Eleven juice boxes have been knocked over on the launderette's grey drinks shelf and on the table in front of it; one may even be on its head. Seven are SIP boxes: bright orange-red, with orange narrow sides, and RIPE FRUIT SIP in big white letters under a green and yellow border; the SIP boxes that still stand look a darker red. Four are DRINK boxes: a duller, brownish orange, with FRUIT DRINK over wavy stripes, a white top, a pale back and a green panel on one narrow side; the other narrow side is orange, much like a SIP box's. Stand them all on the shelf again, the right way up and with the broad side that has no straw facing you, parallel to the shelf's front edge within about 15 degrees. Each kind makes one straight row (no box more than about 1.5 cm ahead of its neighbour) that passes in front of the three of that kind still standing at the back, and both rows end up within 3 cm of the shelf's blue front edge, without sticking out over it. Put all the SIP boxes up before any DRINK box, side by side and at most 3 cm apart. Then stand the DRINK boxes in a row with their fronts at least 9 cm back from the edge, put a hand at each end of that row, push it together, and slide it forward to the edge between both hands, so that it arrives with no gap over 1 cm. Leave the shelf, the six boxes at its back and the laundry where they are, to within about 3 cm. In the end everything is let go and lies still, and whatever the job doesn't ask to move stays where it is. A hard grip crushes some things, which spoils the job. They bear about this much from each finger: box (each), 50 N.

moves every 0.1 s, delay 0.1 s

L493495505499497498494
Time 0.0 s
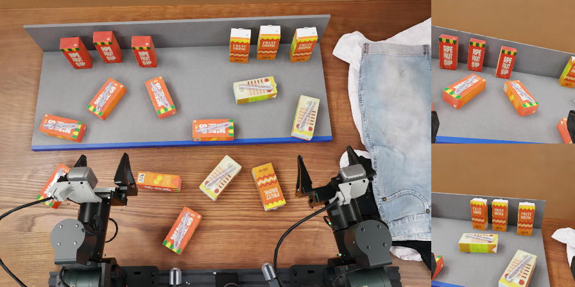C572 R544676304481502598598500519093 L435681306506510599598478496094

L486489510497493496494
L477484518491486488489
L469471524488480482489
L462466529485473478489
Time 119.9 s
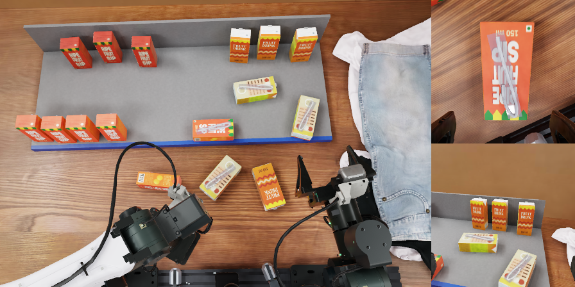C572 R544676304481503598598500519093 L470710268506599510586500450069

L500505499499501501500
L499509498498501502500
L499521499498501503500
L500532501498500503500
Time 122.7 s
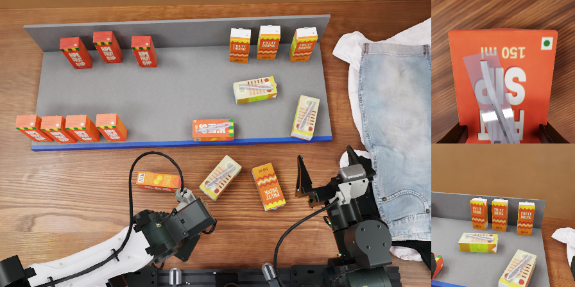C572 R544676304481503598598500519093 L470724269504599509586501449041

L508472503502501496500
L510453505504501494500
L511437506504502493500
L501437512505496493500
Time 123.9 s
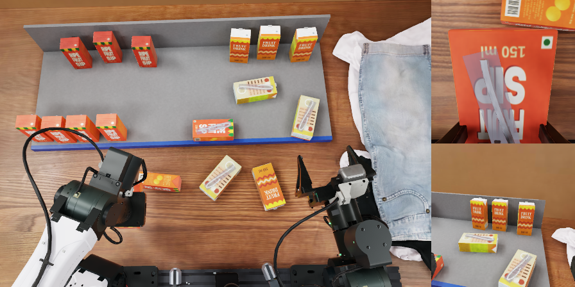C572 R544676304481503598598500519093 L438703286497599513599502513041

L445513530502473499500
L442519531502476499500
L441522533502478499500
L453524527502484499500
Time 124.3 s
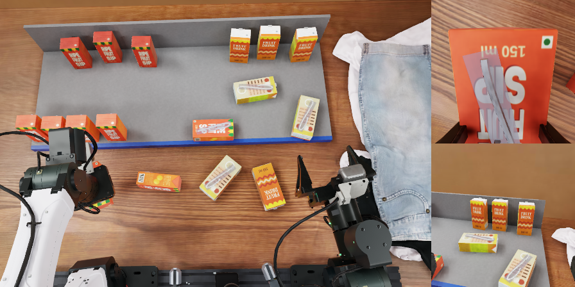C572 R544676304481503598598500519093 L419711295492599511591502542041

L466523523503490499500
L483518518505496499500
L494517511504498499500
L501514505503500498500
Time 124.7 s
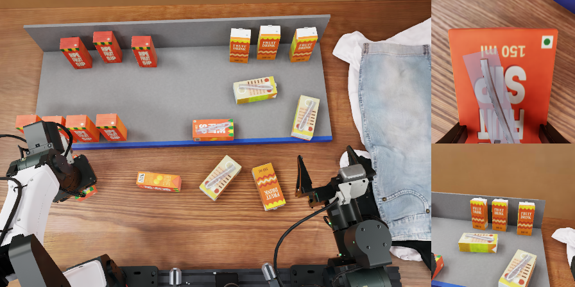C572 R544676304481503598598500519093 L409719301490599513587502550041

L503512501
L503506501
L503502502
L503500502
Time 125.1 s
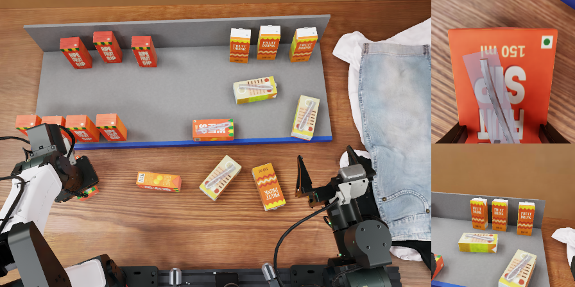C572 R544676304481503598598500519093 L409722301490599512587502550041

L503499502
L503499502
L503499502
L502499502
L501499501
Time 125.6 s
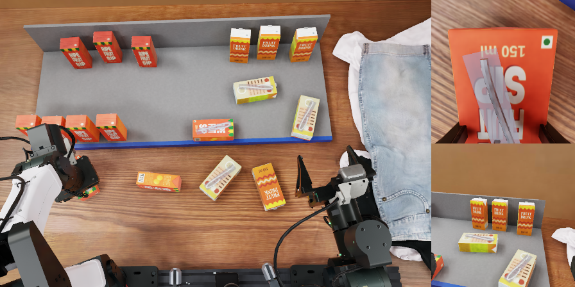C572 R544676304481503598598500519093 L410722301492599513587501550041

hold
hold
L500498501
L500498501
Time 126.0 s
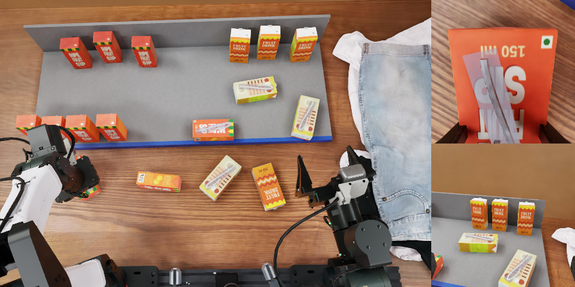C572 R544676304481503598598500519093 L410723301493599513587500550041

L499498501
L499498501
L499498501
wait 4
L501504498498500500500
L502509496496500499500
L502510495495500499500
L502512494494500498500
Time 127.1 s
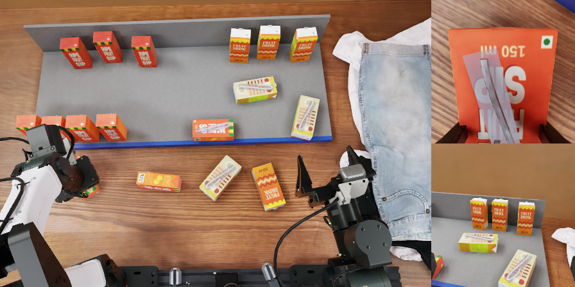C572 R544676304481503598598500519093 L410723301493599513587500550041

L502510495495500499524
L502508496496500499524
L501506497497500499514
L501506497497500499500
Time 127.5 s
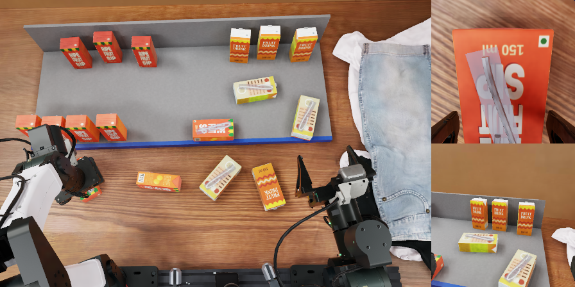C572 R544676304481503598598500519093 L410724301493599512587500550064

L501506497497500499500
L501506497497500499500
L500498501500500500520
L498489506503500501520
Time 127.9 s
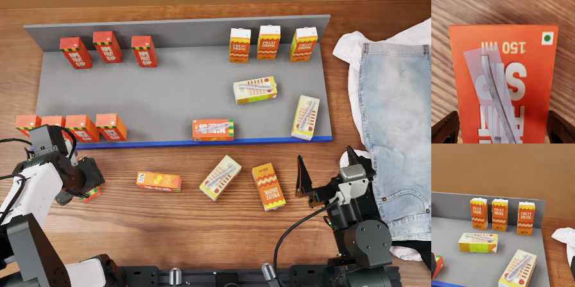C572 R544676304481503598598500519093 L411725300494599510587500550079

L499480505503500502510
L500473503502500502500
L499467503505499505500
L497465502508498508500
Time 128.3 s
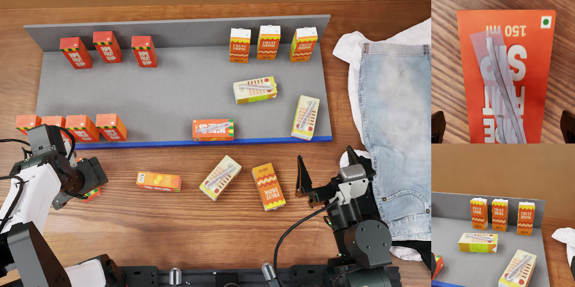C572 R544676304481503598598500519093 L411720299494599510587500550084

L499466496516496515500
L501469491523495521500
L506481481526495520500
L507491478526496517500
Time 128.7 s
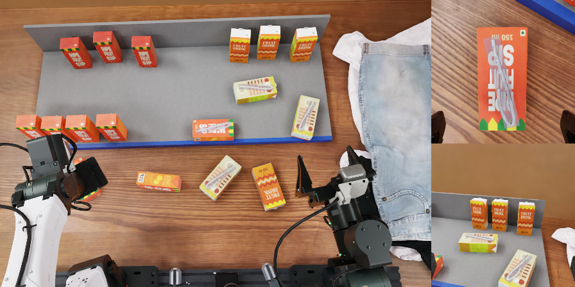C572 R544676304481503598598500519093 L413709296476589538586501551084

L508499478519498511494
L508501481513500507494
L504501488506499504493
L501504492
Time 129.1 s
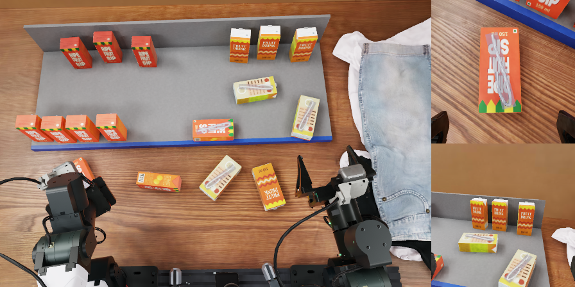C572 R544676304481503598598500519093 L416707292471579553587499549076

L499504495
L499504495
L499504495
L499503496
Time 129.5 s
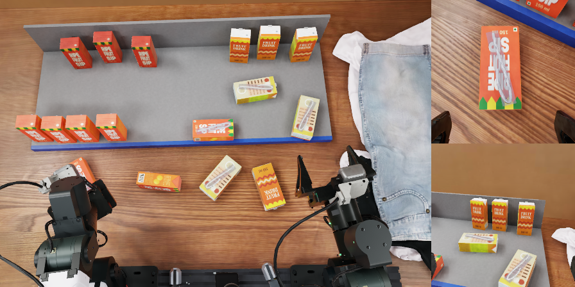C572 R544676304481503598598500519093 L416707292470579553587499550076

L499502497
L499501498
hold
hold
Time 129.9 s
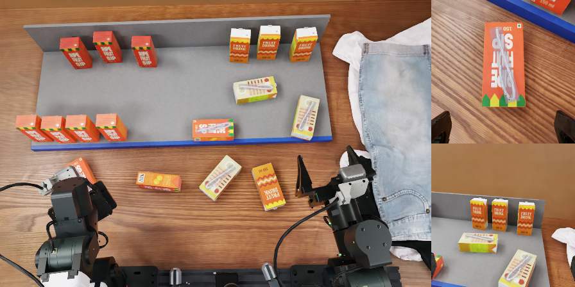C572 R544676304481503598598500519093 L416708291469580552586500551076

hold
hold
L500504500499501500500
L500509499497501499500
L497517503497502499500
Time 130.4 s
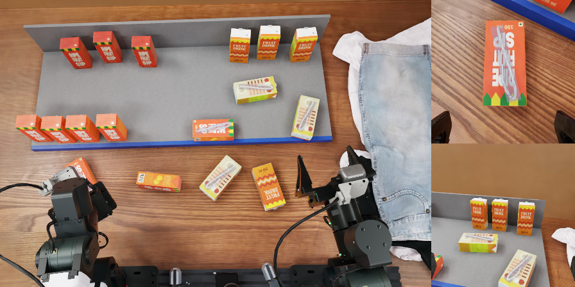C572 R544676304481503598598500519093 L416710291469580551586501551076

L495524509498503499500
L494529512498504499500
L495531512498504499500
L496527512498504499500
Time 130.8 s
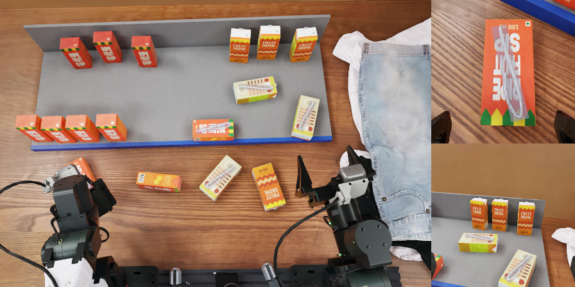C572 R544676304481503598598500519093 L413717295468579552586501552076

L497522510499503499500
L498514508
L498509506500502499500
L499504505501502499494
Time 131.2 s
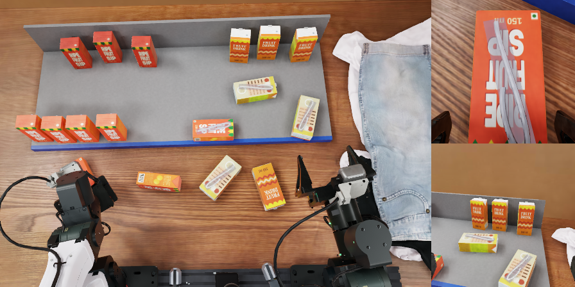C572 R544676304481503598598500519093 L411723297468580551586502551076

L500502503501502498494
L501502501500502498489
L501501502500502499489
L502501503500503499489
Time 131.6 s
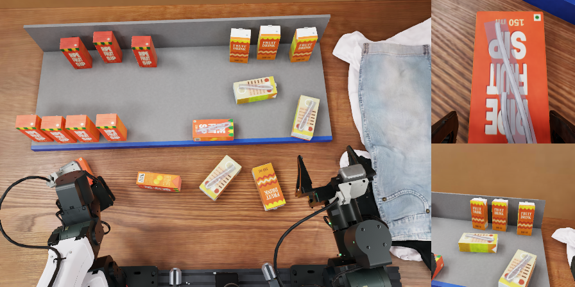C572 R544676304481503598598500519093 L411723298468580551586502551059

L501500503500502499489
L501500502501502499489
L501499502501501499489
L500499502501501500489
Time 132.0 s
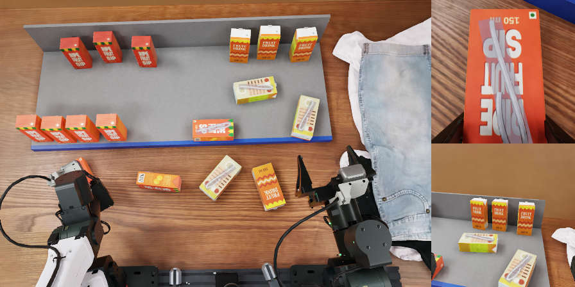C572 R544676304481503598598500519093 L412724298470580552587500550046

L499499501500500500489
L499499500500500500489
L499499500500500500489
L499499501500500500489
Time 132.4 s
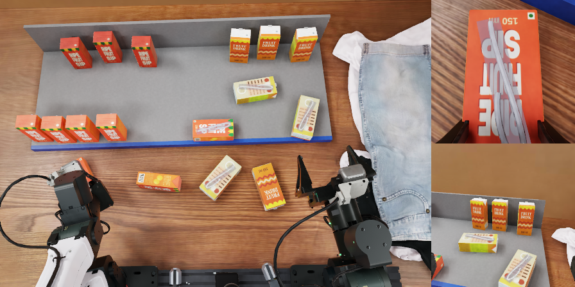C572 R544676304481503598598500519093 L412724298470580552587500549041

L499499501500500500494
L500499501500500500494
L500499501500499500494
L500499501500499500504
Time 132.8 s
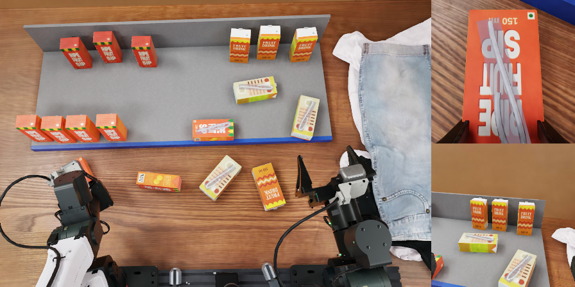C572 R544676304481503598598500519093 L412724298470580552587500549041

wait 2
L499492504502500500500
L498485508504500501500
L501478509504499498500
L502470511504499494500
L503464514501494483500
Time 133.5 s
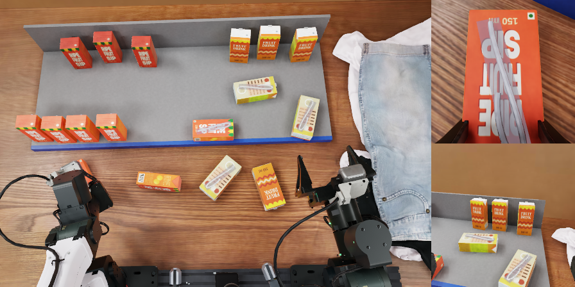C572 R544676304481503598598500519093 L412722296472583547587501550041

L503460517497489474500
L504462517494483467500
L505467516492480463500
L507470513492477462500
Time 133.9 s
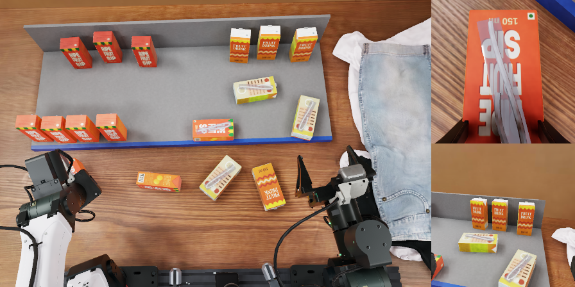C572 R544676304481503598598500519093 L412713296497597525572485568041

L507471513492476462500
L508471512493474462500
L508472512494472462500
L509473511494471463500
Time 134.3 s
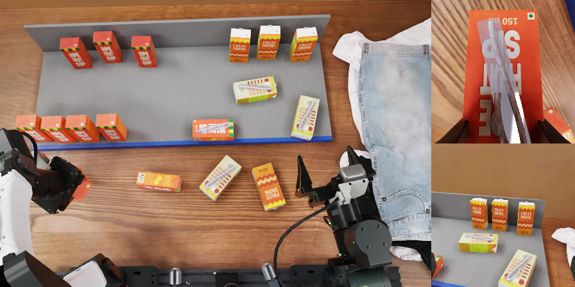C572 R544676304481503598598500519093 L413707295526596512545477586041

L509473511494470463500
L510473509493469463500
L510474508493467463500
L509488508493468465500
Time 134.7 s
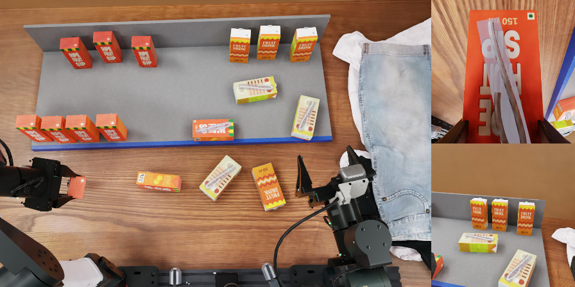C572 R544676304481503598598500519093 L416701292559579513501484599041

L507501508493468467500
L505511507495477475500
L507517503496484481500
L507514503499491489500
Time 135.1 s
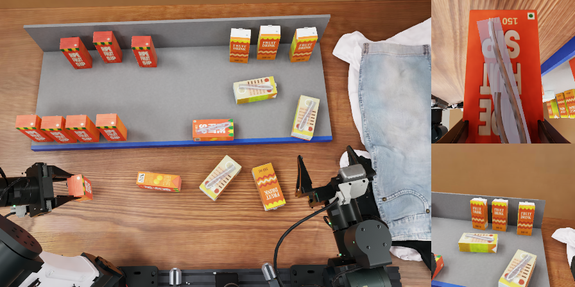C572 R544676304481503598598500519093 L416706293572567521478494597041

L506510502500494493500
L506503502501496495500
L505500502501496495500
L506499502501496495500
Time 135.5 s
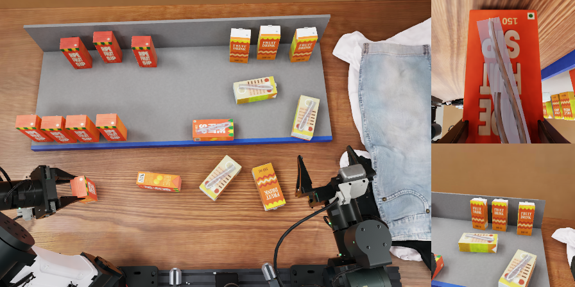C572 R544676304481503598598500519093 L417708293572566521477494597041

L506499502501496495500
L506499502501496495500
L506498501500496495500
L504498501500497496500
L502499501500498498500
